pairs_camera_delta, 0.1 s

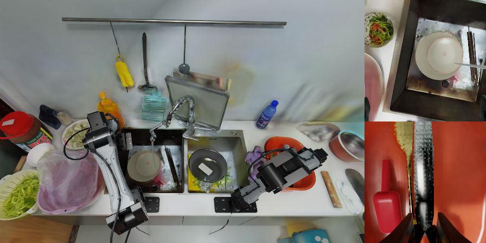R 516 243 972, 1 34 94, 100 5 -3, 23. L -278 100 809, -10 19 98, 98 -16 13, 98. Camera 1178, 2 -56 -83

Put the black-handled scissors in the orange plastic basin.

R: position x=-3 y=+8 z=+9 rotation rx=-0.6 ry=-2.2 rz=+1.1 grip=-23 | L: position x=+0 y=+0 z=+0 grip=+1
